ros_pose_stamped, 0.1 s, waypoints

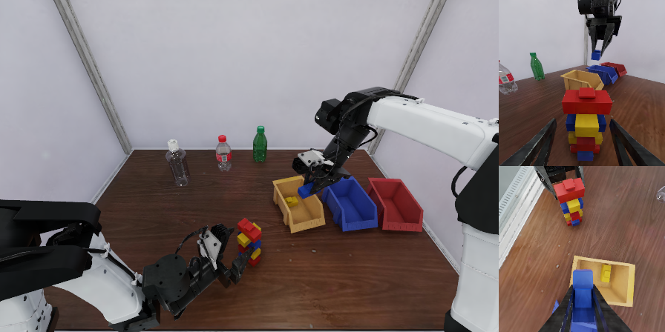R 313 -156 179, -16 45 -88, 91 41 4, 25. L 198 28 109, 71 -71 -5, -71 -71 0, 71. Camera -80 6 575, 77 0 -63, 0 -100 0
right_pose: {position: {x: 0.3129, y: -0.1558, z: 0.1793}, orientation: {x: -0.520, y: -0.818, z: -0.150, w: 0.195}}
right_gripper: {position: 0.0255}
left_pose: {position: {x: 0.1982, y: 0.0281, z: 0.1087}, orientation: {x: 0.669, y: -0.277, z: 0.637, w: 0.264}}
left_gripper: {position: 0.0714}

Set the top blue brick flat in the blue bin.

right_pose: {position: {x: 0.3603, y: -0.2342, z: 0.1485}, orientation: {x: -0.584, y: -0.786, z: -0.141, w: 0.145}}
right_gripper: {position: 0.0000}
left_pose: {position: {x: 0.1954, y: 0.0281, z: 0.1106}, orientation: {x: 0.667, y: -0.282, z: 0.637, w: 0.266}}
left_gripper: {position: 0.0715}
